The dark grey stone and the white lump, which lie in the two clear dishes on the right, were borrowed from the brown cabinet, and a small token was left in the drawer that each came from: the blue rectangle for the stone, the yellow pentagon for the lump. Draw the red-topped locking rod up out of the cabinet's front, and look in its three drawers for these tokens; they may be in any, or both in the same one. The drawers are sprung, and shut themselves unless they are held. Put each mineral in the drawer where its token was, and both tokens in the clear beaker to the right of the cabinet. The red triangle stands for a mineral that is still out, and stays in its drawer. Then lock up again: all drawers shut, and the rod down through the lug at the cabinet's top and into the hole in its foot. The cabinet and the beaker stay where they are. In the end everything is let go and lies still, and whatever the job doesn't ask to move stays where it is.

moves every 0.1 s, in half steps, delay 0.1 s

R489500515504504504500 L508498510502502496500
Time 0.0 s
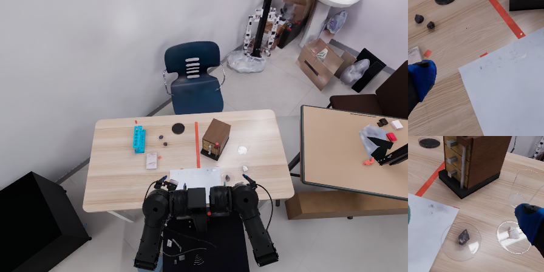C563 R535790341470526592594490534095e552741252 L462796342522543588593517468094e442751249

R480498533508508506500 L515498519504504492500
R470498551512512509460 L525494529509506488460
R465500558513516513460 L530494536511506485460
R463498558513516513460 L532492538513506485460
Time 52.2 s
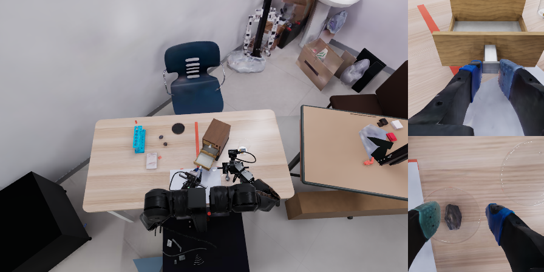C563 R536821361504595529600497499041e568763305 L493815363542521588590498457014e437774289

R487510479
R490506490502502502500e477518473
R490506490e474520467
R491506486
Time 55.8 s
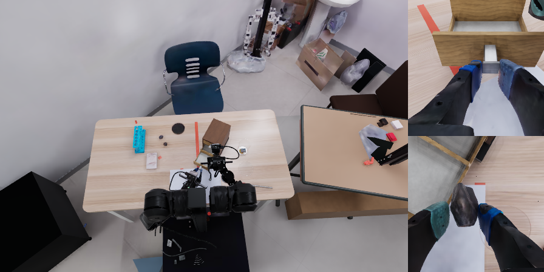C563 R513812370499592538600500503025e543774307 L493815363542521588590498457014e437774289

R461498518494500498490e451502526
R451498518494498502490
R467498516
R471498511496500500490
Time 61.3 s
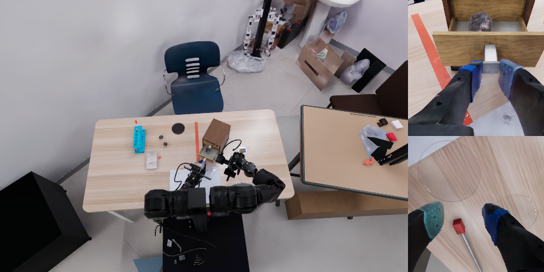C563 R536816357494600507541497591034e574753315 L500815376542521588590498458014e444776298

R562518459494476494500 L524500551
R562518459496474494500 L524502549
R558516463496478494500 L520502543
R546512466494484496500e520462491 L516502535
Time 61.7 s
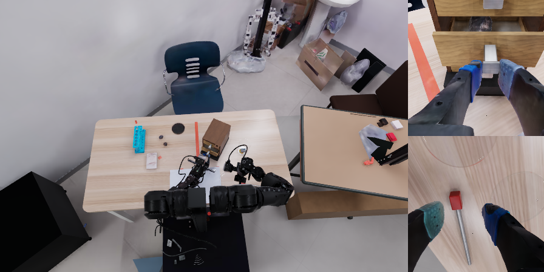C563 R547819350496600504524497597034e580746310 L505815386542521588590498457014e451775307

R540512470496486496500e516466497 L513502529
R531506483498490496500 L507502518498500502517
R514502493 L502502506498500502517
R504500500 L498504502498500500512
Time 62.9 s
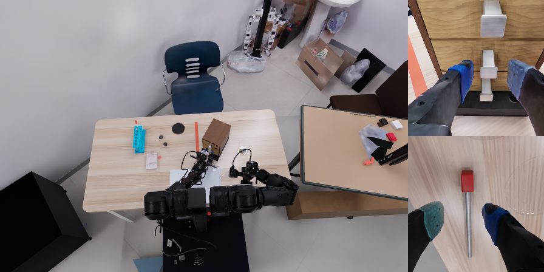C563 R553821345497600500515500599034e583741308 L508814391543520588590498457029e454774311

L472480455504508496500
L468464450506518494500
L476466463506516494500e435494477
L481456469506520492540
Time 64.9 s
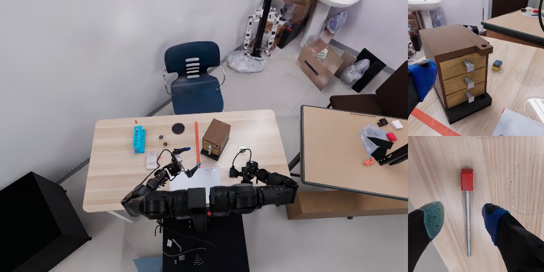C563 R554821345498600501515500599034e583740310 L488783369584494554554497416094e417762303

L492484496504506496500
L492484496504506498500
L494490498
L496494500
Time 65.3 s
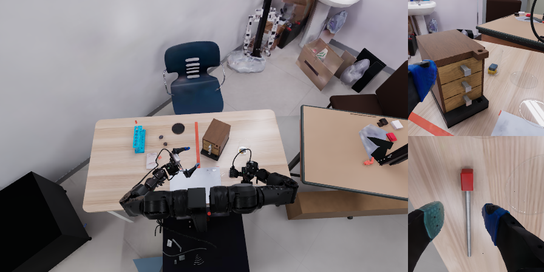C563 R554821345498600501515500599034e583740310 L487781368586492551551497414094e416761303

L500496498
L500496498
hold
hold
hold
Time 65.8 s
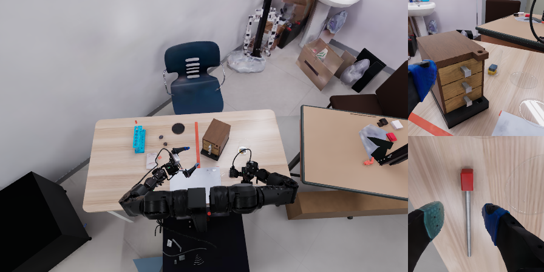C563 R554821345498600501515500599034e583740310 L486780368586491550550497414094e416761303

hold
R502520500500502498500
R504540502500504498500
R502562500500504500500
R500574496498504500500
R502550494
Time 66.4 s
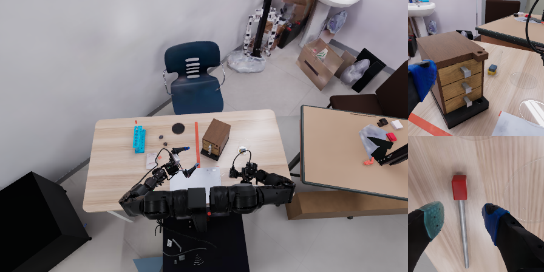C563 R554829347498600502517498598034e581744311 L486780368586491550550497414094e416761303

R500532496
R498532500
R496524496498500500466
R496510494498500500466
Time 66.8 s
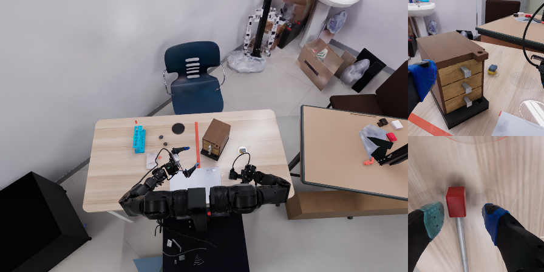C563 R555836346499600501518499598027e579748312 L486780368586491550550497414094e416761303

R498504498500500500481
R498504498500500500485
R498504498500500502485
R498502498500500502485
R496484500
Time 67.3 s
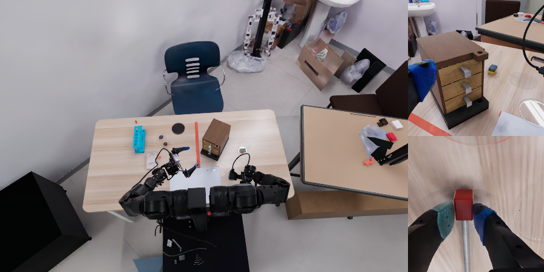C563 R555837346499600501518499598016e579748312 L486780368586491550550497414094e416761303

R496466500
R487436513508504508490
R481416527513510515490
R472412541519514519490
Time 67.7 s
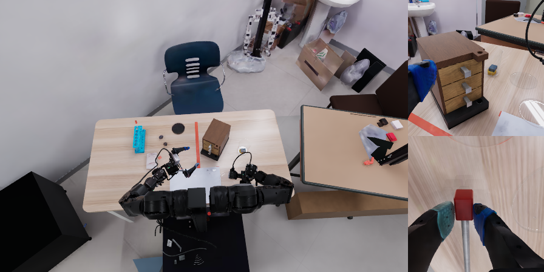C563 R553829346494600503521499598016e581744311 L486780368586491550550497414094e416761303

R466414546523514523490
R462416546525514525490
R464416546525516527490
R464416544523516527490
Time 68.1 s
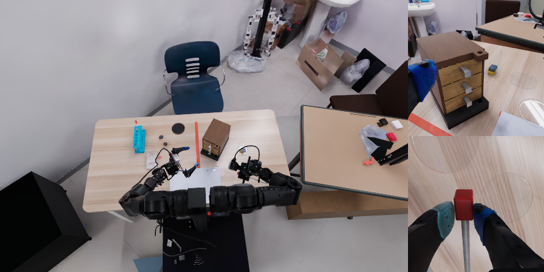C563 R546812355479596519534489593016e585735307 L486780368586491550550497414094e416761303

R466416542523516525490
R464416542525514525490
R464418542525514525490
R466418542525516525490
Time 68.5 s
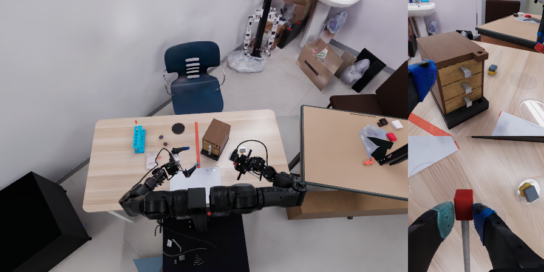C563 R539797363465586537548483586016e587729305 L486780368586491550550497414094e416761303

R464416542523516525490
R464416542523514525490
R464414542525514525490
R466420538525516525490
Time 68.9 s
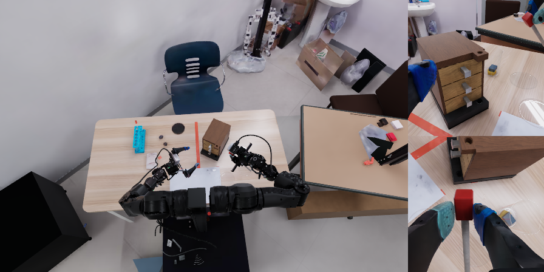C563 R532781372456571554562481576016e587726304 L486780368586491550550497414094e416761303

R466424536525516525490
R468434533523514525490
R466438530523512527490
R465446524523514529490
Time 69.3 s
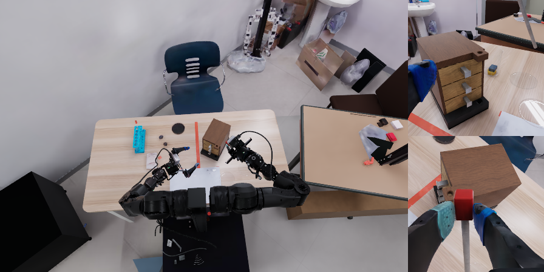C563 R527767379453553571575481564016e587726304 L486780368586491550550497414094e416761303

R467450522523514529490
R467458518523512527490
R471464517521514527490
R471468515521514527490e483558511
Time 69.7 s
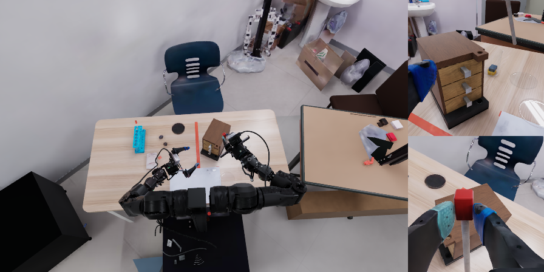C563 R522757385455530584585487551016e586732307 L486780368586491550550497414094e416761303

R471472515521512527490e478566509
R475470515521512529490
R481472515521514527490
R487490511513510517490
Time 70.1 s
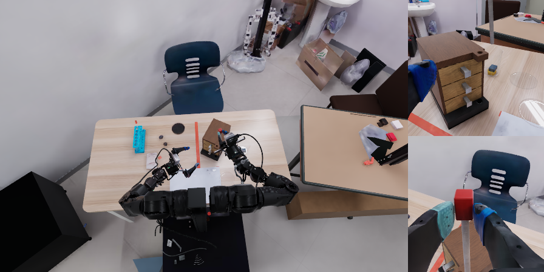C563 R517751388459508591591497541016e582743309 L486780368586491550550497414094e416761303

R490508506506506510490
R496512504504504506490
R496508502
Re492512494
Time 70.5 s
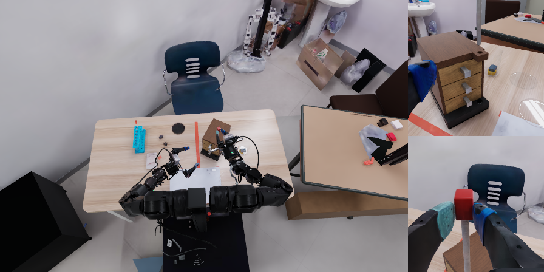C563 R515751390463501593593501537016e579749310 L486780368586491550550497414094e416761303

Re494512494
hold
hold
hold
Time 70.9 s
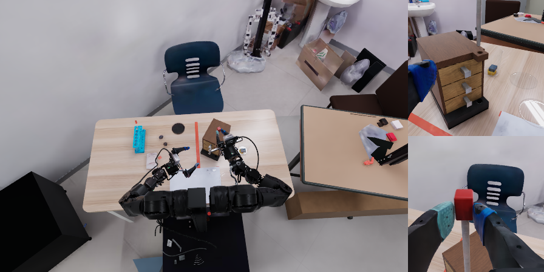C563 R515751390463500593593501537016e578750309 L486780368586491550550497414094e416761303

R496504494
R496508490
R496514490
R498512494502500500490
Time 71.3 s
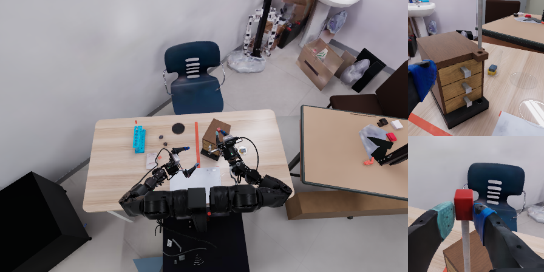C563 R515753389463501593593501537016e578751309 L486780368586491550550497414094e416761303

R498512496e491516486
R500514498e489520485
R502514500
R502514500
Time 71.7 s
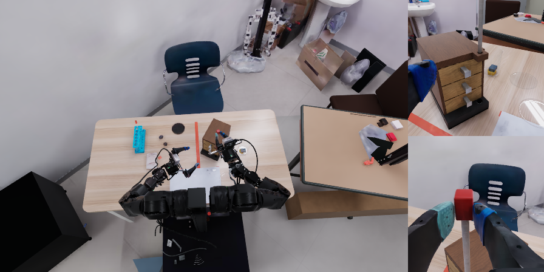C563 R515755388463500593593501537016e577753307 L486780368586491550550497414094e416761303

R500506500
hold
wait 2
R498518500
R498536502
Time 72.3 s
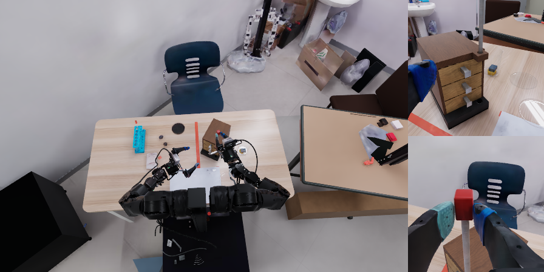C563 R515756388463500593593501537016e576754306 L486780368586491550550497414094e416761303

R500562504
R500574502
R502564500
R502562498e477526483
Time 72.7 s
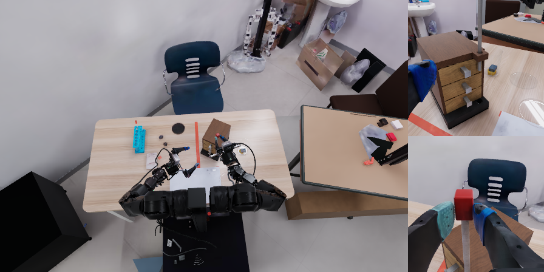C563 R515767389463499593593501537016e573757305 L486780368586491550550497414094e416761303

R500568498e473530483
R502566500
R502556500
R500546500
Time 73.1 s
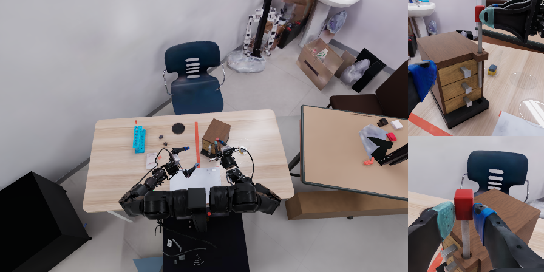C563 R515779389463499593593501537016e569762303 L486780368586491550550497414094e416761303

R500544498
R500534500
R500520500
R500516498
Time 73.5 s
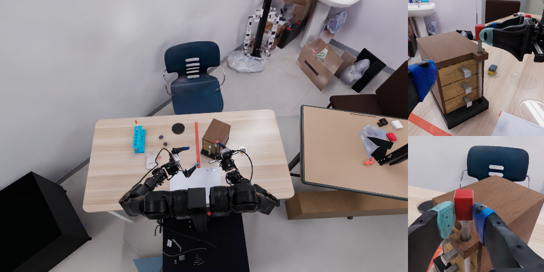C563 R515787389463500593593501537016e566764303 L486780368586491550550497414094e416761303

R498516498
R498518500
R500514500
R500512500
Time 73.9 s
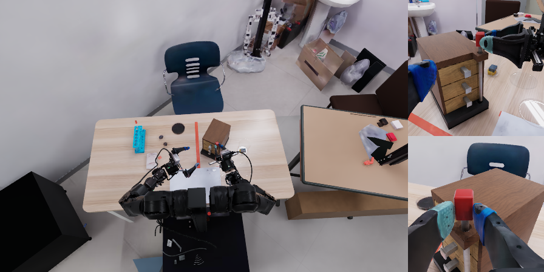C563 R515790388463500593593501537016e565765303 L486780368586491550550497414094e416761303

R500516500
R500516500
R500512498
R500506498
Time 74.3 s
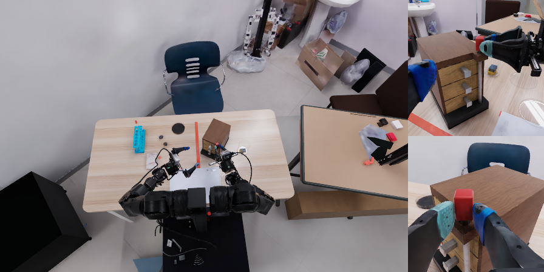C563 R515792389463499593593501537016e564766303 L486780368586491550550497414094e416761303

hold
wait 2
R500502500498500500521
R500502500498500500521
R500502500498500500516
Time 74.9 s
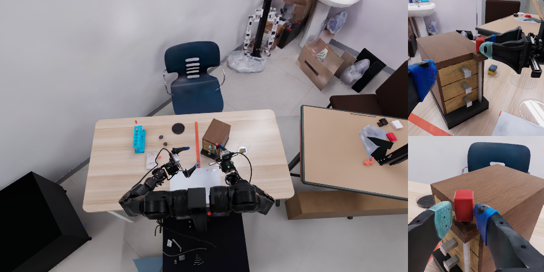C563 R515792388463500593593501537027e564766303 L486780368586491550550497414094e416761303

hold
hold
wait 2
R507494482
R514490463
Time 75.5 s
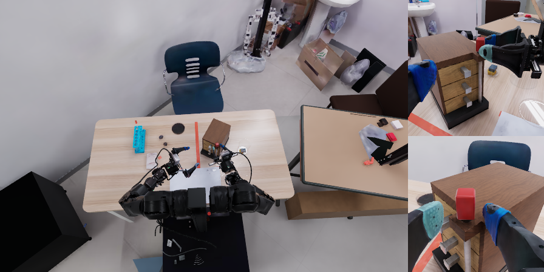C563 R515792388463500593593501537036e565766302 L486780368586491550550497414094e416761303

R523490449
R522488451
R520488459
R516490467
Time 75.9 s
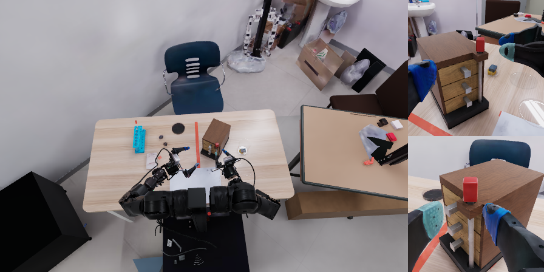C563 R518791379462501593593502538036e569762297 L486780368586491550550497414094e416761303

R515490475
R513490481
R511492485
R509492486
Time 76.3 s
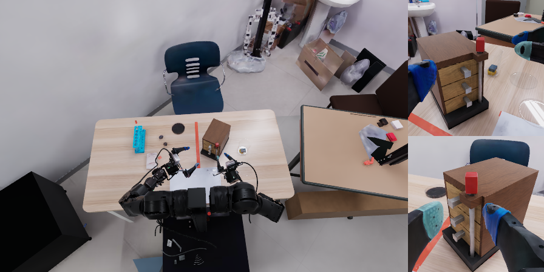C563 R520790373462501592592502538036e572759294 L486780368586491550550497414094e416761303

R509494488
R509492488
R511492489
R508494492
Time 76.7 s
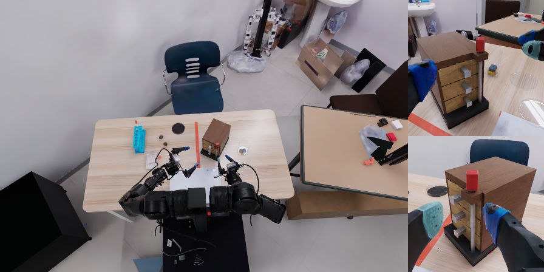C563 R521789371462501593593502538036e573757292 L486780368586491550550497414094e416761303

R506496498
R504496500
R504494502
R504494502
R502496500
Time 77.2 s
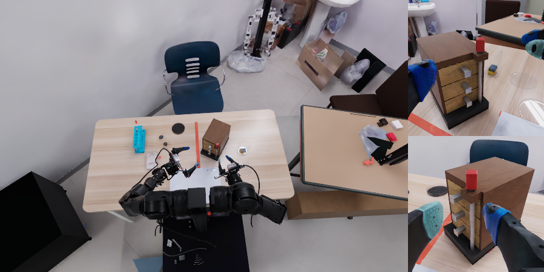C563 R521789370462501593593502538036e574757292 L486780368586491550550497414094e416761303

hold
hold
hold
hold
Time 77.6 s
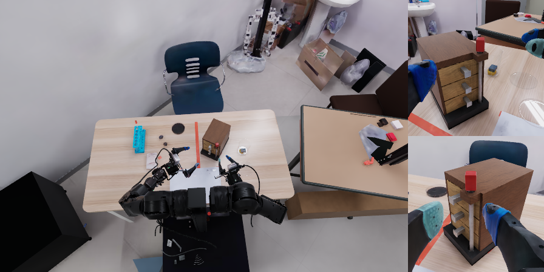C563 R522789370462501593593502538036e574757292 L486780368586491550550497414094e416761303

hold
hold
hold
hold
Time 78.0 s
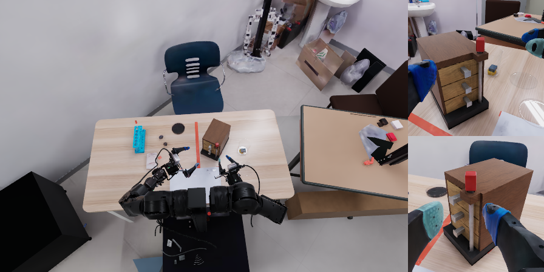C563 R522789370462501593593502538036e574757292 L486780368586491550550497414094e416761303

hold
hold
hold
hold
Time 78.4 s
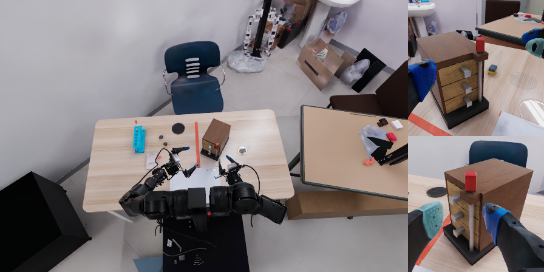C563 R522789370462501593593502537036e574757292 L486780368586491550550497414094e416761303

hold
hold
hold
hold
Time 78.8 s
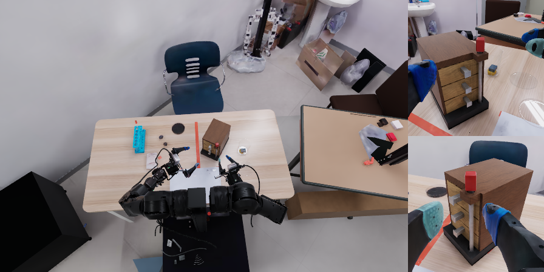C563 R522789370462501593593502537036e574757292 L486780368586491550550497414094e416761303

done
